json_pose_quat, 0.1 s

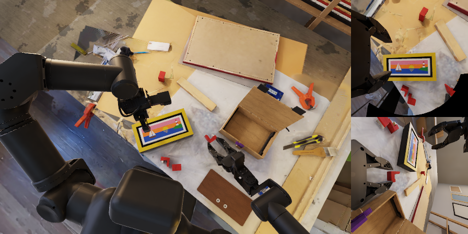R 367 -167 57, 53 69 -49, 79 -61 0, 42. L 336 167 134, 1 -2 -100, -80 -61 0, 100. Camera 158 -38 957, 27 9 -96, 36 -93 1
{"right": {"position": [0.367, -0.167, 0.057], "rotation": [0.222, -0.775, -0.381, -0.452], "gripper": 0.042}, "left": {"position": [0.336, 0.167, 0.134], "rotation": [0.006, 0.896, -0.444, 0.010], "gripper": 0.100}}

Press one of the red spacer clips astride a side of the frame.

{"right": {"position": [0.370, -0.158, 0.066], "rotation": [0.230, -0.760, -0.395, -0.463], "gripper": 0.000}, "left": {"position": [0.336, 0.168, 0.134], "rotation": [0.007, 0.896, -0.444, 0.010]}}
